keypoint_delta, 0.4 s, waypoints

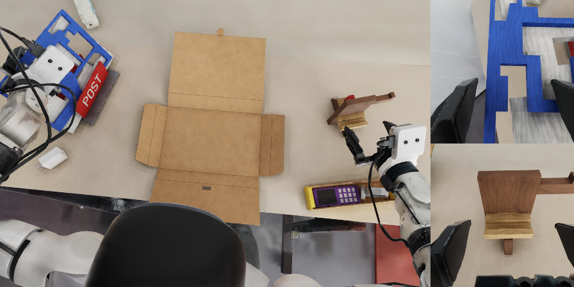R 313 590 212, -18 43 88, 98 0 20, 79. L -363 548 340, -27 48 84, 51 81 -30, 65. Camera 684, 0 96 29, 100 0 0

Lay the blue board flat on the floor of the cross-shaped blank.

R500501500495499499504498501 L499505512503502500498495502
